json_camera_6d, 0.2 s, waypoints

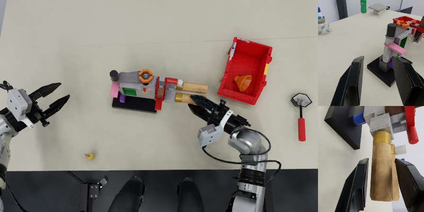R 91 -10 749, -81 -50 32, 6 -60 -80, 32. L -234 -34 672, 77 -57 28, 63 75 -20, 34. Camera 823, 0 -26 -97
{"right": {"position": [0.091, -0.010, 0.749], "rotation": [-0.586, 0.627, -0.513, 0.056, -0.601, -0.798], "gripper": 0.032}, "left": {"position": [-0.234, -0.034, 0.672], "rotation": [0.093, -0.329, -0.940, 0.629, 0.751, -0.201], "gripper": 0.034}}

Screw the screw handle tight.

{"right": {"position": [0.092, -0.008, 0.752], "rotation": [-0.598, 0.711, -0.369, 0.035, -0.437, -0.899], "gripper": 0.032}, "left": {"position": [-0.234, -0.034, 0.672], "rotation": [0.092, -0.329, -0.940, 0.629, 0.751, -0.201], "gripper": 0.035}}
